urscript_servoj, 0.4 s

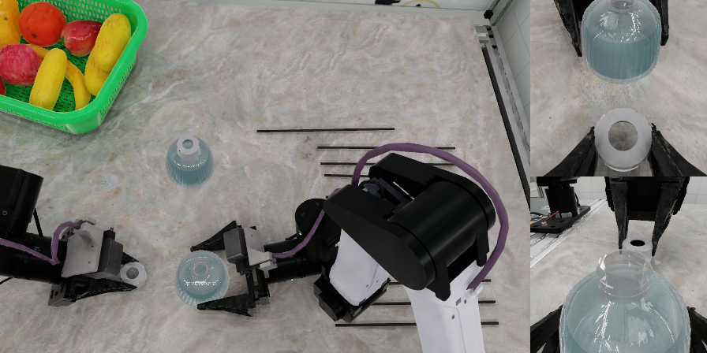R joints 39 129 26 85 -61 -15, 185 18 27, -15 98 -15, 99 15 0, 79. L joints -13 87 26 -15 55 72, 187 124 35, -3 -83 -55, -100 2 1, 33. Camera 4 -5 708, 45 -9 -89, -3 -100 9
servoj([0.6786, 2.2444, 0.4584, 1.4877, -1.0622, -0.2574]) # right
rq_move(36) # right
servoj([-0.2187, 1.5206, 0.4570, -0.2632, 0.9669, 1.2491]) # left
rq_move(163) # left

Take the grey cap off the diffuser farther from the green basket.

servoj([0.6843, 2.2353, 0.4581, 1.4339, -1.0539, -0.2739]) # right
rq_move(149) # right
servoj([-0.2066, 1.6129, 0.4193, -0.1595, 1.0255, 1.2892]) # left
rq_move(255) # left
